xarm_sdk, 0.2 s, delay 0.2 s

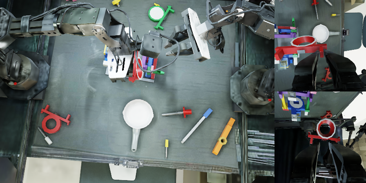R 26 -85 325, -25 68 -69, -96 -24 11, 18. L -50 24 324, -22 -30 -93, -97 2 22, 8. Camera -272 -11 1031, 23 1 -97, 7 -100 0
right.set_servo_cartesian([26.2, -84.6, 325.1, 171.3, 45.9, -82.1])
right.set_gripper_position(240)
left.set_servo_cartesian([-50.1, 24.4, 324.5, 166.6, -17.2, -87.3])
left.set_gripper_position(107)

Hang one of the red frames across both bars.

right.set_servo_cartesian([27.1, -183.0, 282.8, 189.7, 23.5, -45.4])
right.set_gripper_position(241)
left.set_servo_cartesian([36.8, 51.8, 284.0, 179.8, 0.0, -96.3])
left.set_gripper_position(0)
